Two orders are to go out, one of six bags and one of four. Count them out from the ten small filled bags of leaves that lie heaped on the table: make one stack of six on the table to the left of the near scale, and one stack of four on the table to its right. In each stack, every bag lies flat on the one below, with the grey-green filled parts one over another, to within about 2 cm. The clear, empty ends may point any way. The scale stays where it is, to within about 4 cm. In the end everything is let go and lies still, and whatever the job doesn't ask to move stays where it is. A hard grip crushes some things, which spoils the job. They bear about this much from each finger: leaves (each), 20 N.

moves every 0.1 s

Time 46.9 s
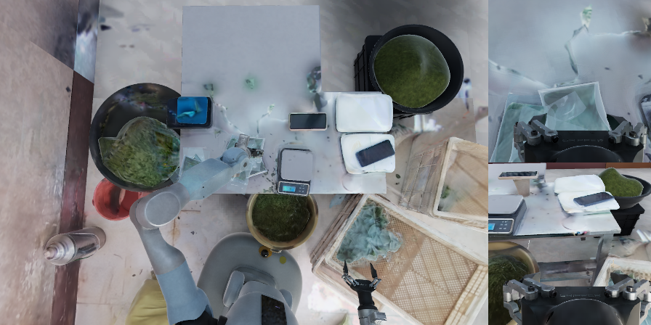C584 R616781179509559580600499490104e555742046 L507806302522592531595487471091e434679236

L506518507
L503510505500500500494
L501503502500500500494
L501499501500500500488
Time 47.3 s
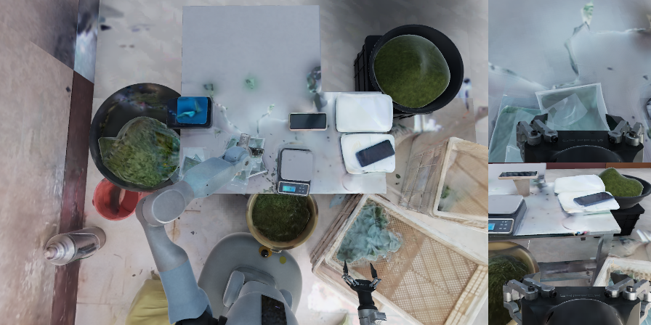C584 R616781179509559580600499490104e555742046 L508810303522592531595487471085e436682237

L501499500500500500488
L501499500500500500488
L501500500500500500488
L501500500500500500488
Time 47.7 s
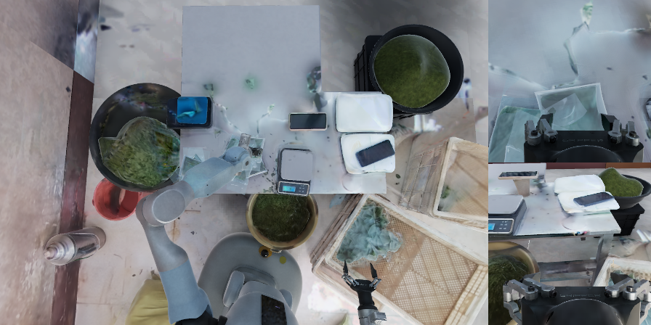C584 R616781179509559580600499490104e555742046 L508810303522592531595487471069e437682237

L500500501500500500488
L500500500500500500488
L500500500500500500488
L500500500500500500494
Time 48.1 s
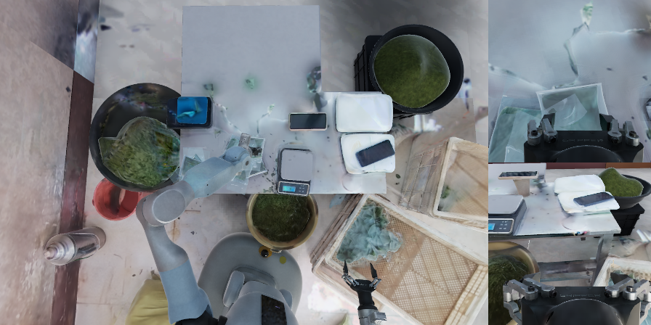C584 R616781179509559580600499490104e555742046 L508810304522592531595487471066e437682237

L500500500500500500494
L500500500500500500494
L500500500500500500504
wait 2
L500493500
L500485500
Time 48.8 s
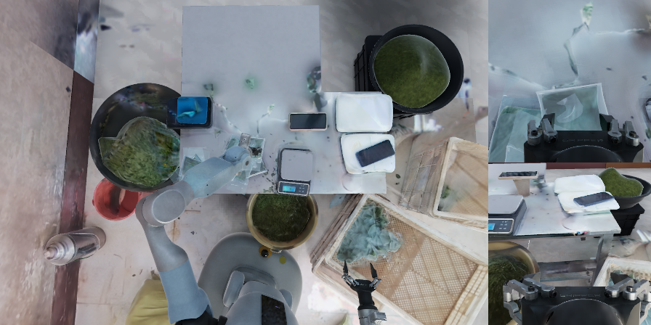C584 R616781179509559580600499490104e555742046 L508808303522592531595487471066e436680236

L500468500
L500456500
L494449498501503499500
L487449494501505499500e468479481
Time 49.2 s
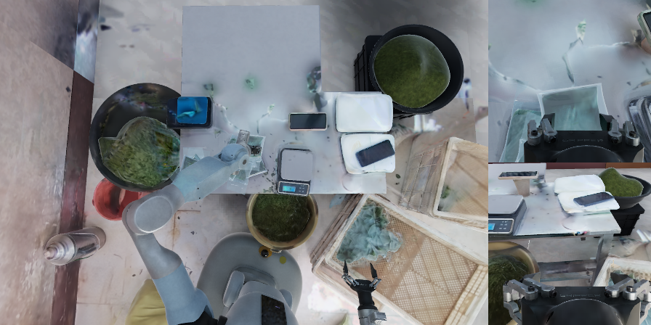C584 R616781179509559580600499490104e555742046 L505791302523592531594487469066e428673232

L473462488503516498500e455486474
L467474484505527496500
L453488478504529497500
L450493476504529497500
